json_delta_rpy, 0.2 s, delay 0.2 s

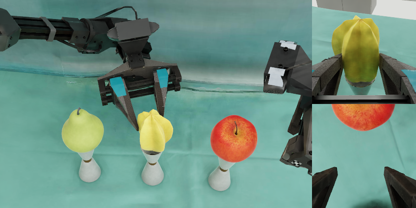R 49 -213 203, 17 31 -94, 93 -36 5, 54. L 113 8 165, -95 -28 -13, -28 96 -1, 39. Camera -295 -19 715, 63 2 -78, 4 -100 0

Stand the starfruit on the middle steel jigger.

{"left": {"position": {"x": 0.0, "y": 0.0, "z": -0.6}, "rotation": {"roll": 0.0, "pitch": -0.3, "yaw": 0.0}, "grip": 1.00}}
